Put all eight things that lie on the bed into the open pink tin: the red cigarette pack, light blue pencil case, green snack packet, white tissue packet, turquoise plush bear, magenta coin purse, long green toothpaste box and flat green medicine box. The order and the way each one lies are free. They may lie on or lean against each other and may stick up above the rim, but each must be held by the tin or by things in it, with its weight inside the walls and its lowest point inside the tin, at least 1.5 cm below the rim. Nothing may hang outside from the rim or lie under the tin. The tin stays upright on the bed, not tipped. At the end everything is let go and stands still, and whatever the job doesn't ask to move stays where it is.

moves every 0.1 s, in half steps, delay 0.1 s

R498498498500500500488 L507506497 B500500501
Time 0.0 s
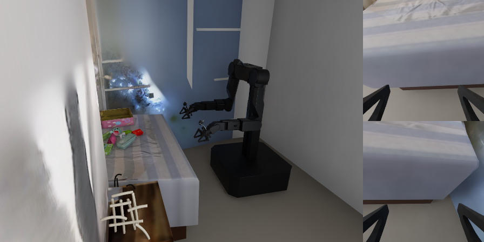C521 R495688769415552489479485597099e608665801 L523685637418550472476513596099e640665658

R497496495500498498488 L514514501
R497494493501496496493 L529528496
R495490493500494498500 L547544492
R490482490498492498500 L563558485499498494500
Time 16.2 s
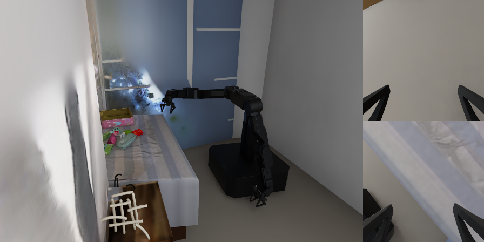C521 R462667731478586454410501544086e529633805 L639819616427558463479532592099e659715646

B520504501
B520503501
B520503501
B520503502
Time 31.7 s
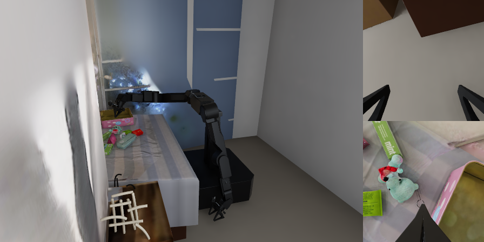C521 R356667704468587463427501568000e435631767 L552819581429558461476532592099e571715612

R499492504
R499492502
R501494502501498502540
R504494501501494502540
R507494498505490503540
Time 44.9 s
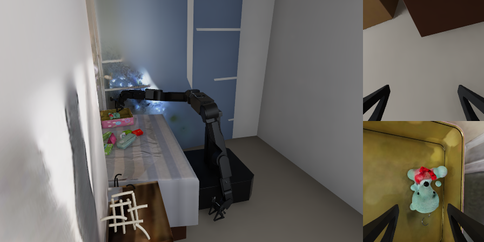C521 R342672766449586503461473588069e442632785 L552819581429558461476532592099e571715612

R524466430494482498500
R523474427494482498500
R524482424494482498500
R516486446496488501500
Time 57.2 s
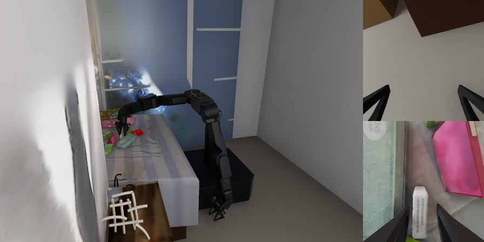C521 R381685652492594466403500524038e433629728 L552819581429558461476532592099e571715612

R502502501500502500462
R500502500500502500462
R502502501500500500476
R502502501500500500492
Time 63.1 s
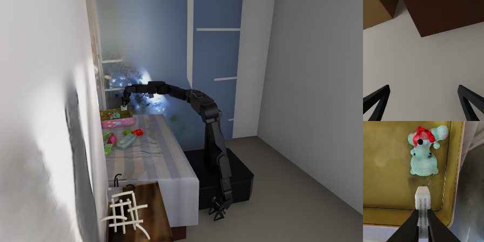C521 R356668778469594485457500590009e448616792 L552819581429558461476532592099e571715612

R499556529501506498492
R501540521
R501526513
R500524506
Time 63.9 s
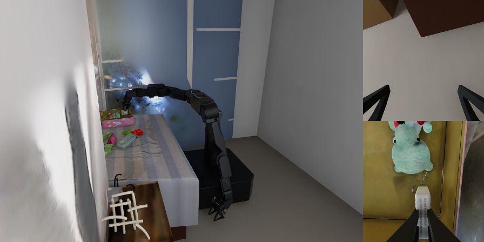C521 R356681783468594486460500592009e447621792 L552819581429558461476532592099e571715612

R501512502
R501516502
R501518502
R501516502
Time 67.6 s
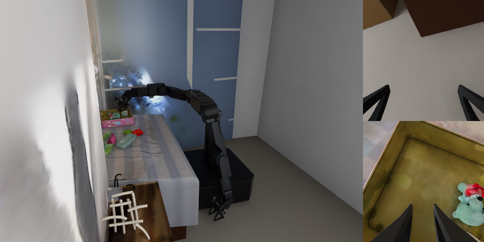C521 R355667743455582464432494573029e447619791 L552819581429558461476532592099e571715612

R500500419491480510500
R502502436494486507500e486520482
R501500438494486507500e488522482
R502500430490484508500
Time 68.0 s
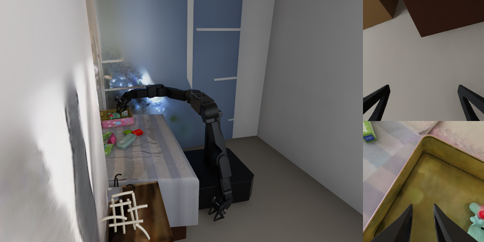C521 R355667731454577456425492565029e445621787 L552819581429558461476532592099e571715612

R498500419489482510500
R499498415490482508500
R497500433492486506500
R493500455493492504500
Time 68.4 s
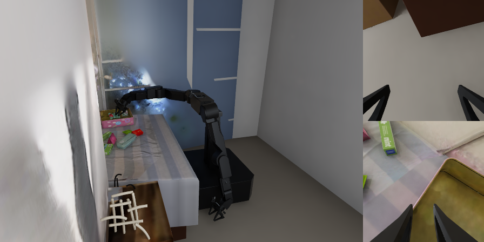C521 R356667717455571446417491556029e442623783 L552819581429558461476532592099e571715612

R492500473495496503500
R494500476495496503500
R494498474495496503500
R496500474
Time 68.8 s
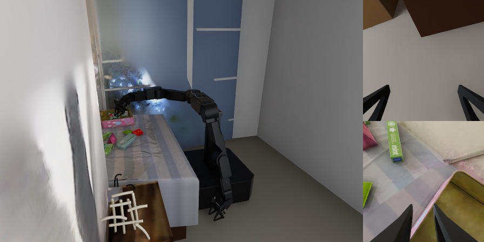C521 R355668711456569442415490552029e440624779 L552819581429558461476532592099e571715612

R496500476498498501500
R497500481498498501500
R495500488e495516495
R495500486496498501500e495516495
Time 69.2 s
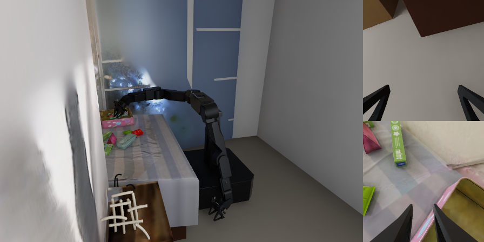C521 R355668707457568441414489550029e439624777 L552819581429558461476532592099e571715612

R496500484494498500500
R496498484
R497498487
R496498491
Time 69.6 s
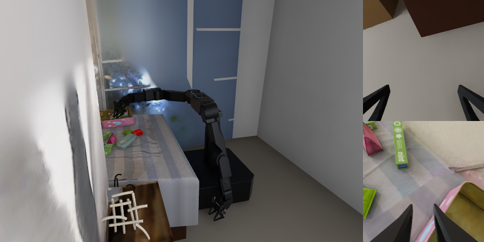C521 R355668705457567439413490549029e439626776 L552819581429558461476532592099e571715612

R497498495
R497498497
R497498497
R497498497
R497498497
R497500497
hold
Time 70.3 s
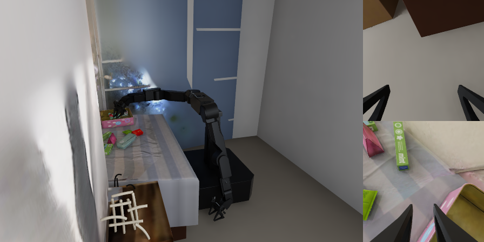C521 R355667704457567439413490549029e439626776 L552819581429558461476532592099e571715612

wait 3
B501505501
B502510501
B503515501
B503518501
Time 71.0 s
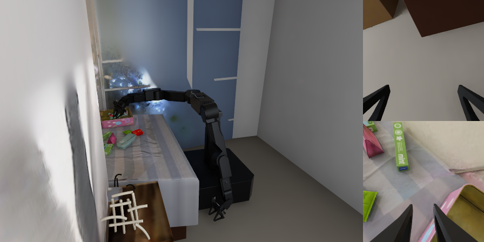C521 R355667703457567439414490549029e439626775 L552819580429558461476532592099e571715611

B504520502
B504520502
B504520501
B504520501
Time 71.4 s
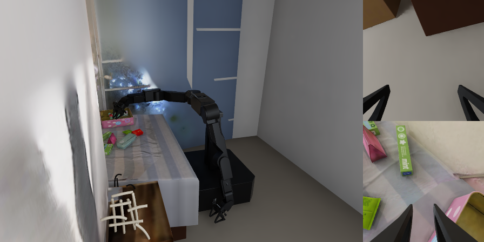C521 R355667699457566439413490549029e439626771 L552819576429558461476532592099e572715607

B503520501
B503520501
B503520501
B504520501
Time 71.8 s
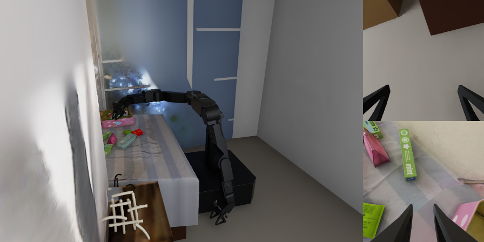C521 R356667693458566439413490549029e439626765 L553819571429558461476532591099e573715602

B504520502
B504520502
B504520501
B503520501
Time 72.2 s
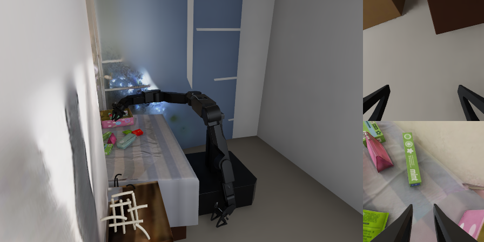C521 R357668687458566438413490549029e440626760 L554819566429558460476532591099e573715597

B503519501
B503519501
B504519501
B504520502
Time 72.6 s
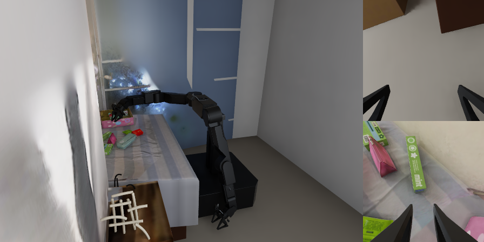C521 R357668683458566438413490549029e440626755 L555819562429558460476532591099e574715593

B504520502
B504520501
B503520501
B503520501
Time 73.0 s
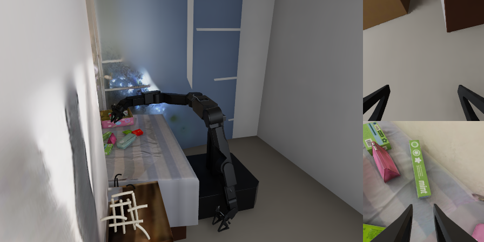C521 R358668677458566438413490548029e441626750 L556819556429558460475532591099e575715587

B503520501
B503515501
B502510501
B502506501
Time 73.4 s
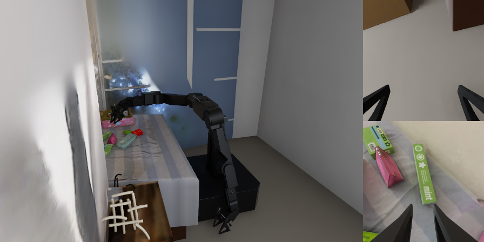C521 R358668672458566438413490548029e441626745 L557819552429558460475532591099e576715583

hold
hold
hold
hold
R500508500500500500540
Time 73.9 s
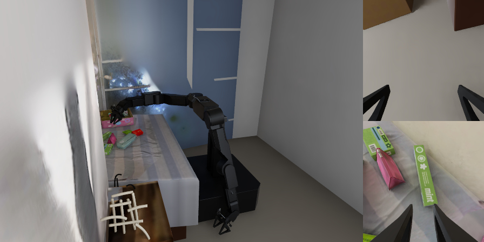C521 R359668671458566438413490548029e441626744 L557819551429558460475532591099e576715582

R500516500500500500540
R500532500500500500540
R500546500502500501536
R494562490502500501524
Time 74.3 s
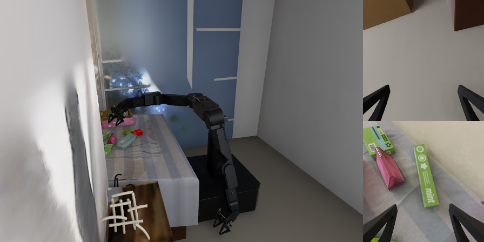C521 R359670671458566437413490548081e441628744 L557819551429558460475532591099e576715582

R485568477502500499510
R489552480
R485542477
R479530480
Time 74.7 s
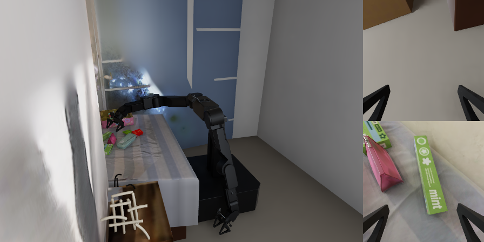C521 R357680667459566437413491548098e439632738 L557819551429558460475532591099e576715582

R473538484
R486534482
R489528489
R487522494
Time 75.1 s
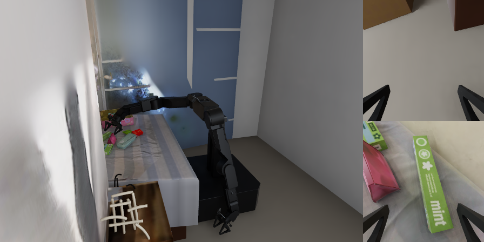C521 R354684663458566437413491548098e437634731 L557819551429558460475532591099e576715582

R490518499
R493520494
R493518494
R492520492e497514481
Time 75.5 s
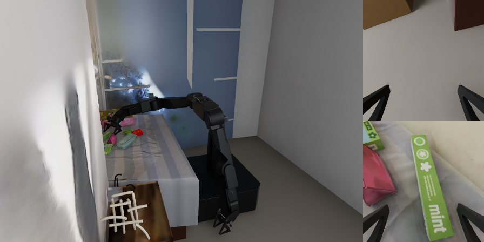C521 R352686662458565437413491549098e436635727 L557819551429558460475532591099e576715582

R494520492
R494514490
R493508494
R495506496
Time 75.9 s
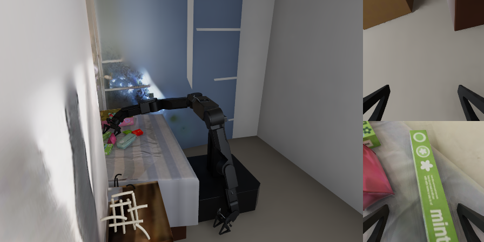C521 R351689660458566438413490548098e436636724 L557819551429558460475532591099e576715582

R497506497
R499506498
R499506498
R501504498
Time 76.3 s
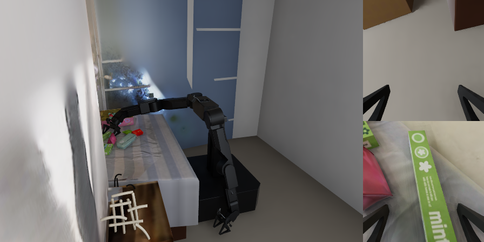C521 R351689660458566438413490549098e436636723 L557819551429558460475532591099e576715582

R501504498
R501504496
R501504498
R501504498
R501504498
R501504498
R501504498
R501504496
R501504498
R501504496500500500460
R501504498500500500460
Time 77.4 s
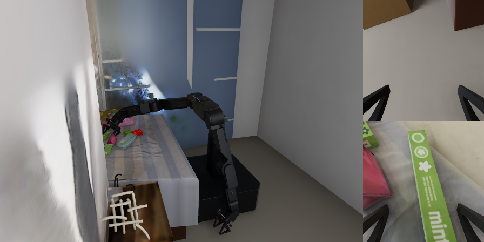C521 R350689660458566438413490549091e436636723 L557819551429558460475532591099e576715582

R503504497500498500460
R501504498500500500460
R501504498502500501460
R503504497502498501468
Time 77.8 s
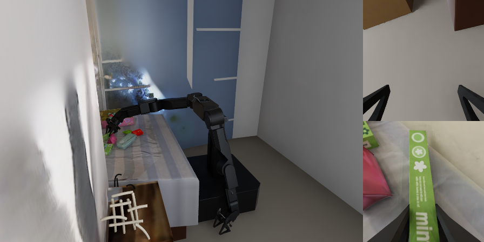C521 R351689660458566438413490549030e436636723 L557819551429558460475532591099e576715582

R501504496500498500474
R500504500502500501474
R501504498502500501474
R503502497
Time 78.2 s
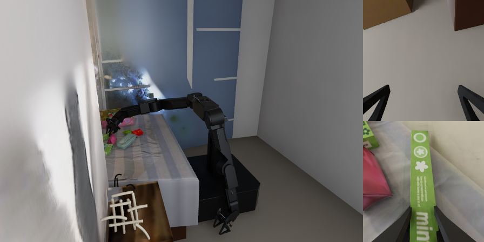C521 R351689660458566438413490548027e436636723 L557819551429558460475532591099e576715582

R501504498
R501504498
R501504498
R503504497
R501504496
hold
R502494499
R505484497
R510462503
R512440503
R512412516
R507384519495500505490
